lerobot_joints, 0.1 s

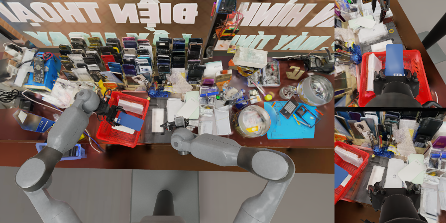R joints 43 64 -102 102 149 -6 43, 532 -60 147, 41 9 -91, 21 -98 0, 89. L joints -24 -47 75 -62 -26 -9 71, 537 233 146, -13 -40 -91, -95 32 0, 70. Camera 347 -19 1275, 20 0 -98, 1 -100 0
{"right_j1.pos": 43.2, "right_j2.pos": 64.1, "right_j3.pos": -102.4, "right_j4.pos": 101.6, "right_j5.pos": 148.5, "right_j6.pos": -6.5, "right_j7.pos": 43.3, "right_grip.pos": 100, "left_j1.pos": -23.7, "left_j2.pos": -47.4, "left_j3.pos": 75.4, "left_j4.pos": -61.7, "left_j5.pos": -25.7, "left_j6.pos": -8.5, "left_j7.pos": 71.4, "left_grip.pos": 79}

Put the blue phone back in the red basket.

{"right_j1.pos": 38.9, "right_j2.pos": 65.8, "right_j3.pos": -97.6, "right_j4.pos": 98.6, "right_j5.pos": 155.7, "right_j6.pos": 2.5, "right_j7.pos": 53.3, "right_grip.pos": 100, "left_j1.pos": -22.0, "left_j2.pos": -44.6, "left_j3.pos": 76.0, "left_j4.pos": -59.9, "left_j5.pos": -25.4, "left_j6.pos": -11.6, "left_j7.pos": 70.2, "left_grip.pos": 34}
